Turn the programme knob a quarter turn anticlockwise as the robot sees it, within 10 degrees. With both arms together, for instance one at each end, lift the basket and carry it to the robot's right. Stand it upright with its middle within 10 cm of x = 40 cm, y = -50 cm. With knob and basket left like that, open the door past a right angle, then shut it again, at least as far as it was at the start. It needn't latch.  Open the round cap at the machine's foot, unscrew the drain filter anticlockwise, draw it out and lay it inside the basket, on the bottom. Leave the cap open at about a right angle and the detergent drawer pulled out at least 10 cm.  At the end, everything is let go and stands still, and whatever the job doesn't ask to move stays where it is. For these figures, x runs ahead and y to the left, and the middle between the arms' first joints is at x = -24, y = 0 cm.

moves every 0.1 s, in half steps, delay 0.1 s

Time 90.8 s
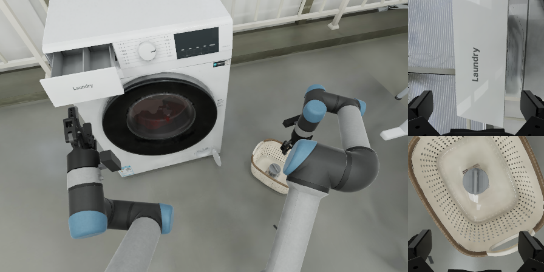C555 R606741396500600500593500537085 L417622356475479595494598520085

hold
hold
hold
R500504500
R500504498
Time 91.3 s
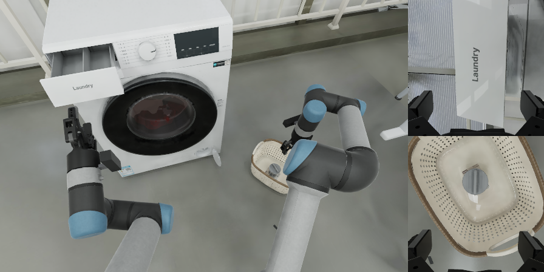C555 R606741396500600500593500537085 L417622356475479595494598520085

hold
hold
hold
hold
hold
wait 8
done
